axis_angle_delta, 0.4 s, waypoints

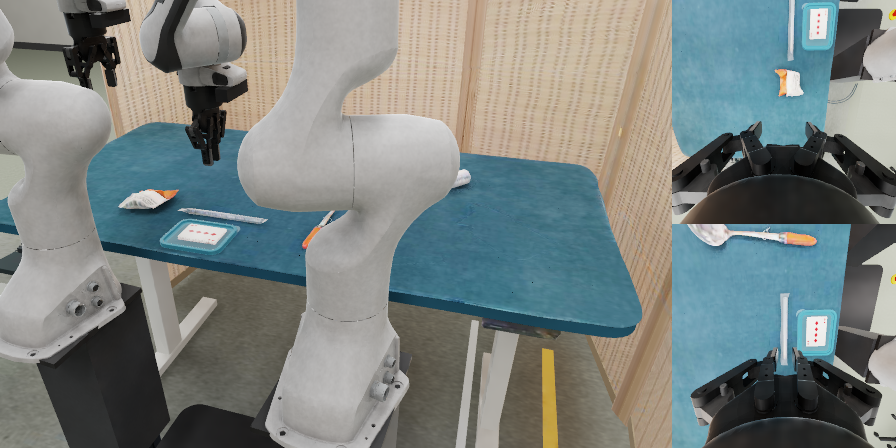R 353 178 153, -1 0 -100, -100 -6 1, 24. L 363 449 273, 0 0 -100, -100 -5 0, 69. Camera -536 -428 576, 82 30 -50, 34 -94 0

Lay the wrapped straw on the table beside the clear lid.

right rotation: 0.99 -0.04 0.11 0.3; gripper: 2.4
left position: 0.0 0.0 -0.1; rotation: 0.04 0.87 0.49 0.5; gripper: 7.0
